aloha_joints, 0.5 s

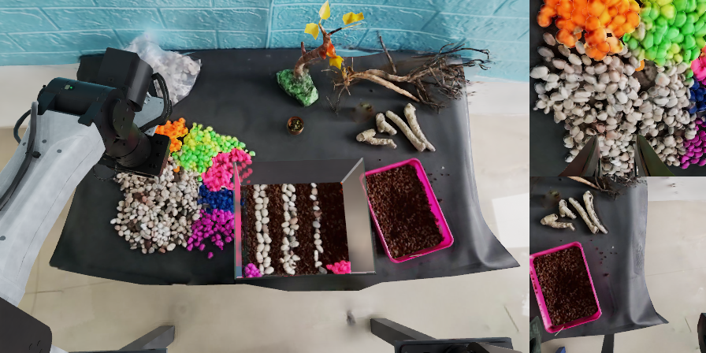R joints -12 77 97 -84 -6 -11, 271 -353 308, 45 0 -89, -1 -100 0, 98. L joints -13 111 90 -68 0 1, 358 225 98, 2 0 -100, -24 -97 0, 23. Camera 174 37 729, 24 -2 -97, -3 -100 1
[-0.233, 1.932, 1.568, -1.188, 0.001, 0.011, 0.24, -0.217, 1.342, 1.699, -1.473, -0.097, -0.189, 1.00]

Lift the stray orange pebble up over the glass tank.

[-0.267, 2.056, 1.627, -1.147, 0.003, -0.009, 0.23, -0.217, 1.342, 1.699, -1.473, -0.097, -0.189, 1.00]
